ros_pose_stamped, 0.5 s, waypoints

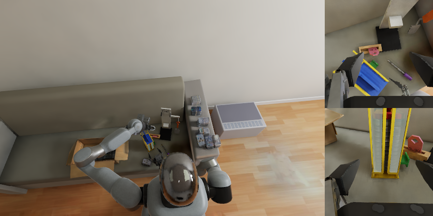R 417 127 79, 88 42 -22, 43 -90 0, 88. L 543 118 293, 37 -33 -87, -38 -91 19, 75. Camera -102 50 1534, 56 -3 -83, -9 -100 -3
right_pose: {position: {x: 0.4171, y: 0.1270, z: 0.0790}, orientation: {x: -0.761, y: -0.173, z: -0.610, w: 0.136}}
right_gripper: {position: 0.0881}
left_pose: {position: {x: 0.5430, y: 0.1183, z: 0.2930}, orientation: {x: 0.951, y: -0.168, z: 0.220, w: 0.137}}
left_gripper: {position: 0.0751}

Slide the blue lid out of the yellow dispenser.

right_pose: {position: {x: 0.4178, y: 0.1231, z: 0.0770}, orientation: {x: -0.764, y: -0.172, z: -0.608, w: 0.133}}
right_gripper: {position: 0.0879}
left_pose: {position: {x: 0.4959, y: 0.1386, z: 0.2655}, orientation: {x: 0.982, y: 0.101, z: 0.161, w: -0.022}}
left_gripper: {position: 0.0256}
